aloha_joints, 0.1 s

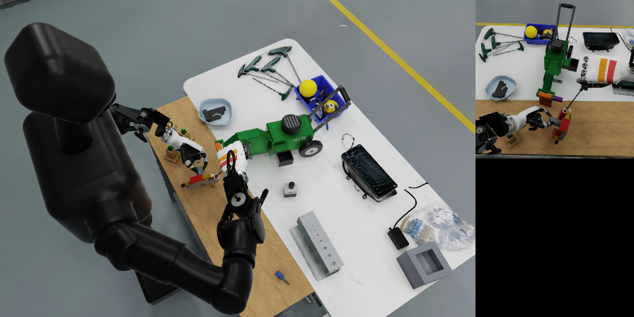R joints 67 -48 4 104 -125 -12 14, 349 -59 249, -2 32 -95, 16 93 32, 14, tips -40 131 183, -44 170 202, -47 126 145, -65 132 133, -87 137 128. L joints 8 9 -65 -99 81 -18 31, 281 45 105, 1 -99 -16, 86 9 -51, 24, tips 36 108 196, 39 168 208, 41 119 149, 61 124 139, 84 127 136. Camera 92 -569 1270, 24 44 -86, 87 -49 0
[0.136, 0.153, -1.126, -1.733, 1.406, -0.317, 0.542, 0.24, 0.036, 0.108, 0.196, 0.039, 0.168, 0.208, 0.041, 0.119, 0.149, 0.061, 0.124, 0.139, 0.084, 0.127, 0.136, 1.163, -0.836, 0.076, 1.807, -2.185, -0.217, 0.252, 0.15, -0.040, 0.131, 0.183, -0.044, 0.170, 0.202, -0.047, 0.126, 0.145, -0.065, 0.132, 0.133, -0.087, 0.137, 0.128]

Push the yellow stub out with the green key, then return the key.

[0.136, 0.153, -1.126, -1.733, 1.406, -0.317, 0.542, 0.00, 0.036, 0.108, 0.196, 0.039, 0.168, 0.208, 0.041, 0.119, 0.149, 0.061, 0.124, 0.139, 0.084, 0.127, 0.136, 1.214, -0.901, 0.106, 1.818, -2.122, -0.193, 0.321, 0.00, -0.040, 0.131, 0.183, -0.044, 0.170, 0.202, -0.047, 0.126, 0.145, -0.065, 0.132, 0.133, -0.087, 0.137, 0.128]
